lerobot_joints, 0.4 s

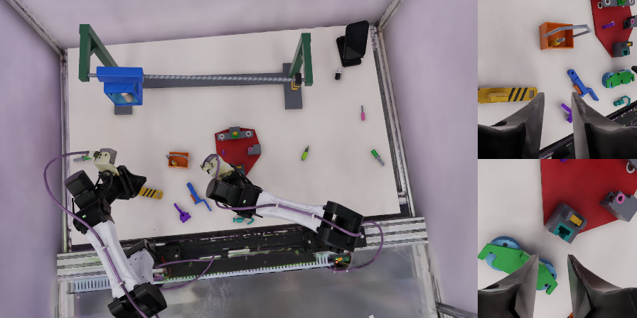R joints 65 100 69 -35 27 21, 216 2 86, 56 13 -82, 55 -80 25, 32. L joints 26 60 50 -50 45 13, 240 293 184, 62 -48 -61, -19 -86 48, 27. Camera 40 21 1391, 19 -3 -98, -10 -99 1
{"right_j1.pos": 64.5, "right_j2.pos": 100.2, "right_j3.pos": 68.8, "right_j4.pos": -34.9, "right_j5.pos": 27.5, "right_j6.pos": 20.6, "right_grip.pos": 38, "left_j1.pos": 25.9, "left_j2.pos": 59.6, "left_j3.pos": 49.9, "left_j4.pos": -49.7, "left_j5.pos": 44.7, "left_j6.pos": 12.8, "left_grip.pos": 31}

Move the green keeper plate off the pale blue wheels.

{"right_j1.pos": 62.8, "right_j2.pos": 109.1, "right_j3.pos": 84.2, "right_j4.pos": -53.3, "right_j5.pos": 14.9, "right_j6.pos": 3.9, "right_grip.pos": 37, "left_j1.pos": 25.9, "left_j2.pos": 59.6, "left_j3.pos": 49.9, "left_j4.pos": -49.7, "left_j5.pos": 44.7, "left_j6.pos": 12.8, "left_grip.pos": 32}
